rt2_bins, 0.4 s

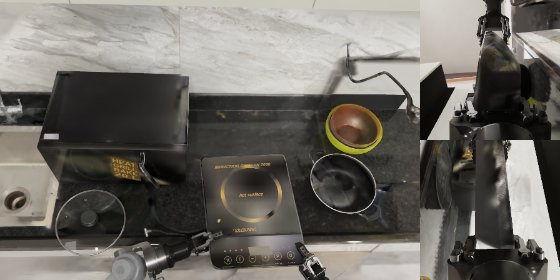R 338 -302 164, 86 50 7, -10 2 100, 54. L 366 -124 163, 31 -95 6, 10 -3 -99, 63. Camera 3 -1 1250, 53 -6 -85, -3 -100 5

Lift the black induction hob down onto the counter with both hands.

0 128 128 109 128 128 128 139 128 129 109 128 128 128 140
